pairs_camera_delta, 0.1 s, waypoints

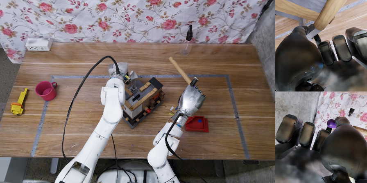R 240 -28 931, 23 -45 87, -63 61 48, 16, tips 3 -158 236, 3 -184 238, 9 -150 145, 31 -152 139, 49 -153 126. L -46 -65 1049, 22 34 91, -39 -83 40, 15, tips -30 159 223, -30 185 222, -17 159 128, 3 163 122, 21 171 111. Camera 1041, 0 -49 -87

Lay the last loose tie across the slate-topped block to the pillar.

R: position x=-38 y=+0 z=-6 rotation rx=+2.4 ry=+2.3 rz=-5.3 grip=-16 thumb thumb_x=+0 thumb_y=+0 thumb_z=+0 index index_x=+0 index_y=+0 index_z=+0 middle middle_x=+0 middle_y=+0 middle_z=+0 | L: position x=+0 y=+0 z=+0 grip=-15 thumb thumb_x=+0 thumb_y=+0 thumb_z=+0 index index_x=+0 index_y=+0 index_z=+0
